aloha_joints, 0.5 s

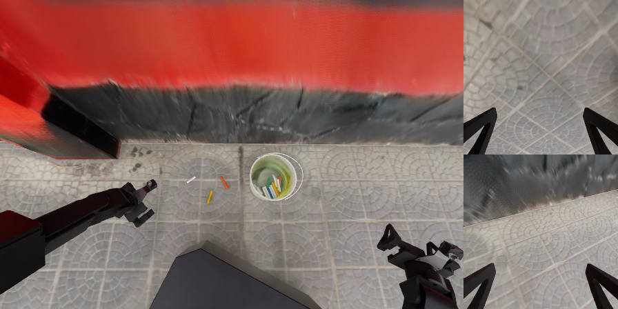R joints -7 9 -1 -86 0 1 35, 614 -281 393, 84 -10 -53, -2 -99 15, 99. L joints 17 -63 -72 64 65 -11 -31, 330 511 229, 0 0 -100, -34 -94 0, 99. Torso joints 260. Base. Camera 443 207 950, 29 12 -95, 44 -90 2
[0.291, -1.095, -1.249, 1.114, 1.128, -0.190, -0.549, 0.99, -0.117, 0.159, -0.012, -1.493, -0.004, 0.009, 0.609, 0.99, 0.260, 0.000, 0.000, 0.000]

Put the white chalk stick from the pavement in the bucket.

[0.291, -1.095, -1.249, 1.114, 1.127, -0.190, -0.549, 0.99, -0.117, 0.159, -0.012, -1.493, -0.004, 0.009, 0.609, 0.99, 0.260, 0.024, -0.001, -0.026]
